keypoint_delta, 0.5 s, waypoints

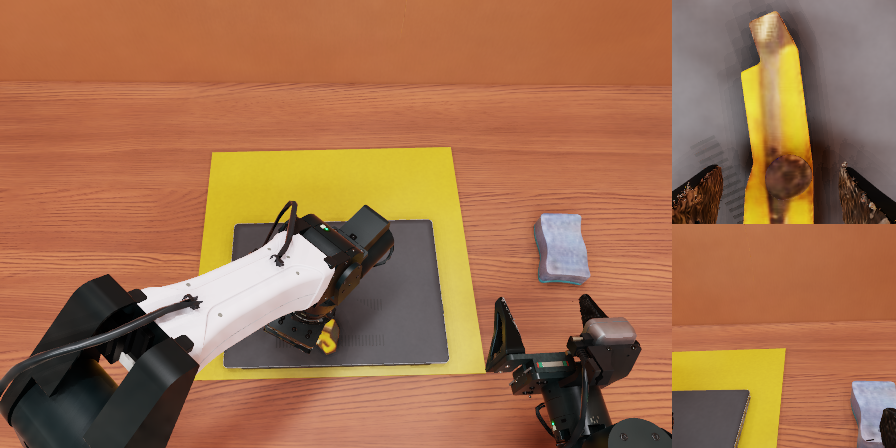R 236 566 189, -7 8 99, 99 8 7, 96. L -59 705 228, -22 97 12, 42 -2 91, 61. Camera 753, -1 88 47, 100 1 0

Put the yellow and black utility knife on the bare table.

R500500500 L499512502481501463510497525
